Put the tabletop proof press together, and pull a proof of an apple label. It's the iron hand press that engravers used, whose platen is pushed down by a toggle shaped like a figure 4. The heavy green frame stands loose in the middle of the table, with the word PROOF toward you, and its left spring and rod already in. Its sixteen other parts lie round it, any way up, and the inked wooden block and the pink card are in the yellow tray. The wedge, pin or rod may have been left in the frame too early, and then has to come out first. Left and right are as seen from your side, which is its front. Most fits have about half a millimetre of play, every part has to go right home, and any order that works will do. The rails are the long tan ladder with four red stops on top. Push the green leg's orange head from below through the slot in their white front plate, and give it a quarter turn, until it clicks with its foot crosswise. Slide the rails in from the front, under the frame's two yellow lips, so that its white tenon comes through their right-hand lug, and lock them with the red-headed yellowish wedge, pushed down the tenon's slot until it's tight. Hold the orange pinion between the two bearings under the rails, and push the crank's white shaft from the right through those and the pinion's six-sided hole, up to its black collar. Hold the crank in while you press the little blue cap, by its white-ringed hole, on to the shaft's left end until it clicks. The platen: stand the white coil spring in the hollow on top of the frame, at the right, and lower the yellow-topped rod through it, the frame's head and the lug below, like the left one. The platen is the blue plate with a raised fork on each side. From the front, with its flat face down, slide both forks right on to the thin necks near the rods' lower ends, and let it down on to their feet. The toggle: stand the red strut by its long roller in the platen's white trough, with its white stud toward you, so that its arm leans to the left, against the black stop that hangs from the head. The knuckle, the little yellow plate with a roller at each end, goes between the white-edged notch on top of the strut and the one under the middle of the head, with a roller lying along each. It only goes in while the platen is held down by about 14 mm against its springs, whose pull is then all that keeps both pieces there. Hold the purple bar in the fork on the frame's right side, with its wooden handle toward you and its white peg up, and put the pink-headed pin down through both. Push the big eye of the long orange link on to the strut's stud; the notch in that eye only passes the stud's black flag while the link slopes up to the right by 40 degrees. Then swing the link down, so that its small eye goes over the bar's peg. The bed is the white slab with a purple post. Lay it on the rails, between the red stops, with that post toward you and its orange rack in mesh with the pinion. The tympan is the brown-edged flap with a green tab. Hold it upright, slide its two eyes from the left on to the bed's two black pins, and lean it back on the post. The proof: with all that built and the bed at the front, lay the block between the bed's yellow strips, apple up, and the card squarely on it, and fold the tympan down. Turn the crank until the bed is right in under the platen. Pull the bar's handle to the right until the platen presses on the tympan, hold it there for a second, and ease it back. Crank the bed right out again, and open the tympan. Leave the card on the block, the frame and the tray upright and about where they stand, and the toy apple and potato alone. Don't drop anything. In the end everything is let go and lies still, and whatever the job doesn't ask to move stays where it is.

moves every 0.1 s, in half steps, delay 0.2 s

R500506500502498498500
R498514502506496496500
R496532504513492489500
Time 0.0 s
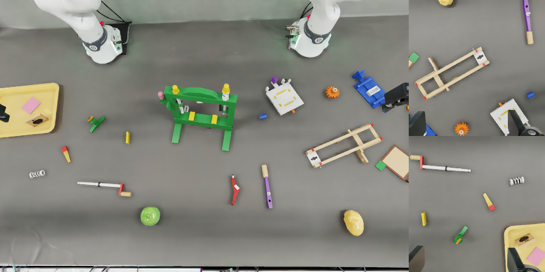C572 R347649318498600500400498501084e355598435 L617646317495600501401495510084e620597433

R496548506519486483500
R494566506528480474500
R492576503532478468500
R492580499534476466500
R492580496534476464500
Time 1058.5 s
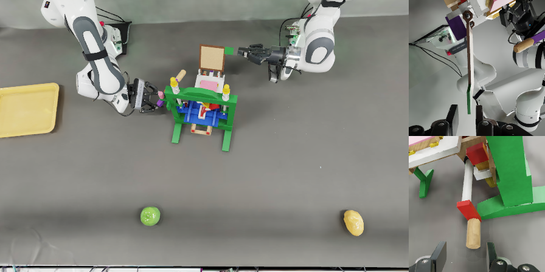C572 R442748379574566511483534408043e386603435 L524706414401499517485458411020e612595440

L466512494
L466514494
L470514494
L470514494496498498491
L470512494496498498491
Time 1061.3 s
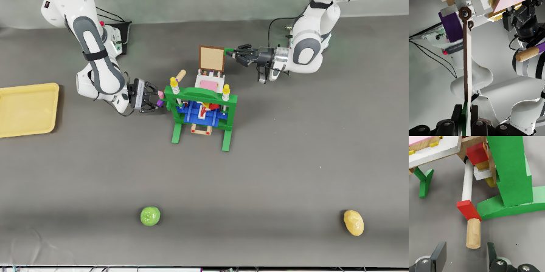C572 R442748379574566511483534407043e386603435 L513706412401500516485469406010e609596436

L501496448557502490500
L503500450557504490500
L503504450557506492500
L503506450557506492500
L503512450557506492500
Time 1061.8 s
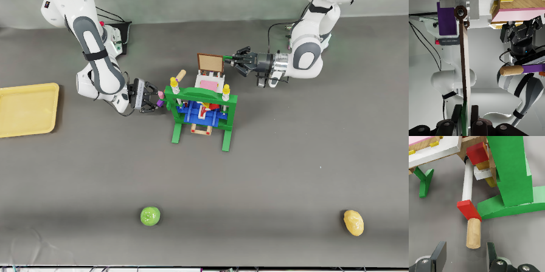C572 R442748379574567511483534407043e386603435 L511705402401501514486502401010e610597434

L503516452557506492500
L503520454557506492500
L503522456557506490500
L503524458557506490500
L505526458557506490500
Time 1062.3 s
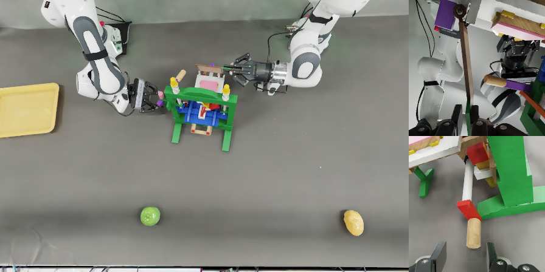C572 R442748379574567511483534407043e386603435 L509707393401501514487535407010e612600425

L505530460557506492500
L504532462557506492500
L506536464557506492500
L506538468557508492500
L506540470557508492500
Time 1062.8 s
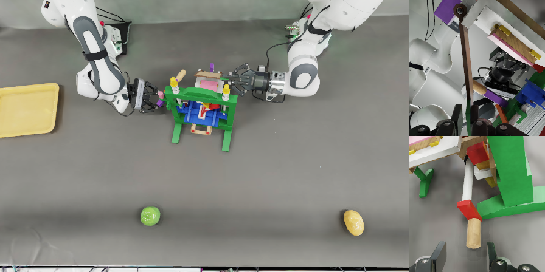C572 R442748379574567511483534407043e386603435 L508712385401501514490565425010e613605416

L506542472557508492500
L506544476557506490500
L505544478557506490500
L505544484555508489500
L507542488553508491500
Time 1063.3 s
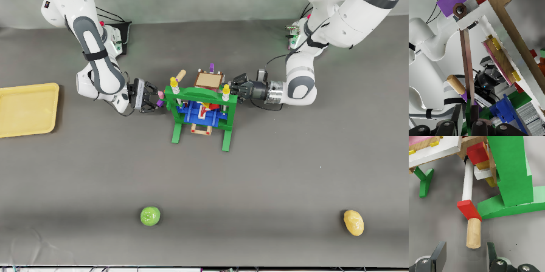C572 R442748379574567511483534407043e386603435 L507720379401501514494587451010e614612406

L506532492539508492500
L506530496534508494500
L506526500532508494500
L506524502530508494500
L508518504524510494500
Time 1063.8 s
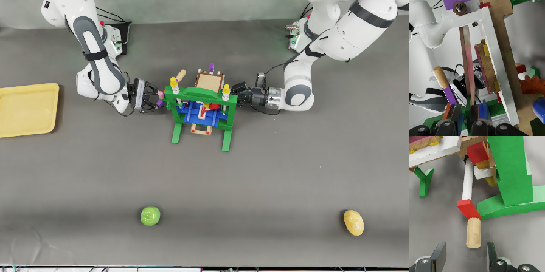C572 R442749379574567511483534407043e386603435 L507727376401501514497597476010e615618399

L508516504522510493511
L508516504522510493511
L508516504522508493511
L510514507520508495500
L510512507516508495500
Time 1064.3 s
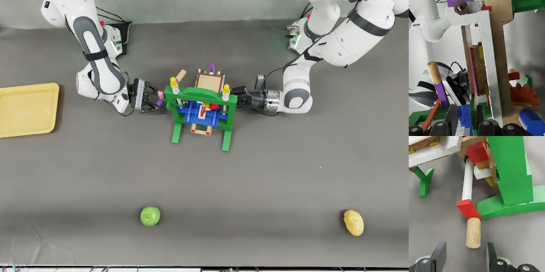C572 R442749379574567511483534407043e386603435 L507731376401501514499599489021e615622397

L510508507512508497500
L510506507508510497500
L509504509506510496500
L509502509506510496500
L509502509506508496500
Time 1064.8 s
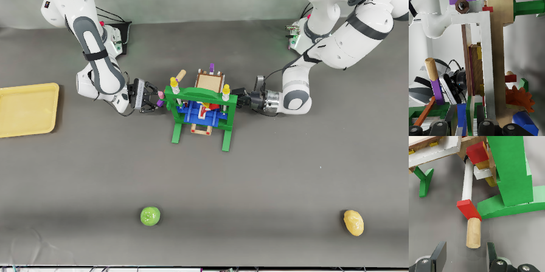C572 R442749379574567511483534407043e386603435 L506732375401500514500600495022e615623395

L509502509504508496500
L509502509504506498500
L506500506
L504498504
L500496502
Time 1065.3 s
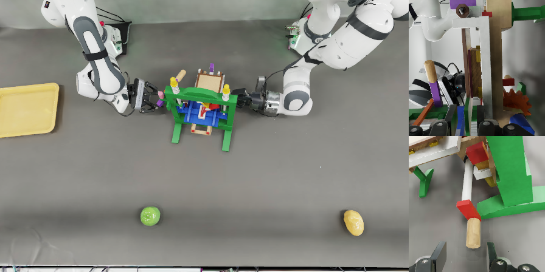C572 R442749379574567511483534407043e386603435 L507733376401501517501600497022e615623395

L500494500
L500494500
L500494500
L502494500
L502494500
L502496500
L502496500
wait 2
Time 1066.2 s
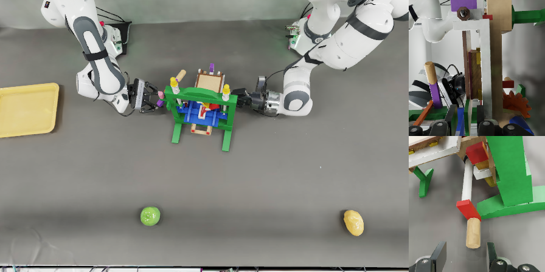C572 R442749379574567511483534407043e386603435 L507733377402501518501600498022e615623395

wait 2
R504504500 L506498498
R506506500 L510498499
R512514499 L522498497
R520520497 L534498496
R524524498 L545498493
R526526496 L549496493
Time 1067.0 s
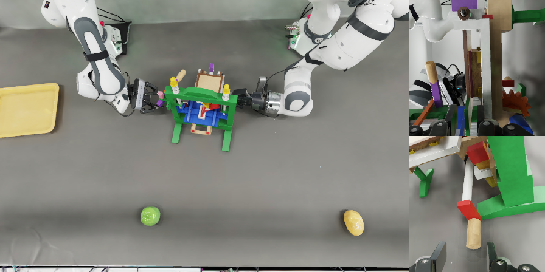C572 R442749379574566512484534408043e387604435 L509733376402501518501600498022e615623395

R524524496 L548494495
R520518493 L536492500
R516512493498506498500 L530492504
R517508491496506496500 L524492506
R514504493496506496500 L524494506
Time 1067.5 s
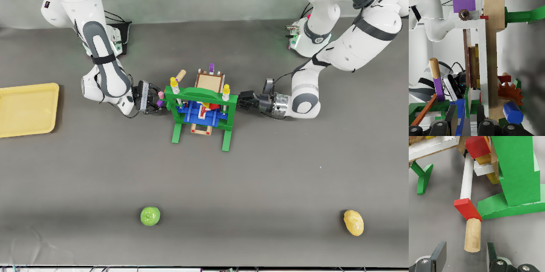C572 R445753380573567514485535407043e392606434 L516733374402501518500600498022e618623395

R514504493496506496500 L526494506
R512504493496506496500 L522494505
R512504493496506496500 L522494503
R510502493496506496500 L520494503
R510502493496504496500 L516494505
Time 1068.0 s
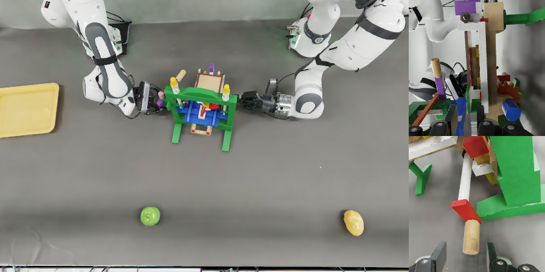C572 R446753380573567514485535408043e393607433 L519733374402501518500600498022e619623396

R510502493496504496500 L514494507
R508502493496506498500 L510494507
R506502494496504498500 L508494506
R502502496 L508494506
L508494506
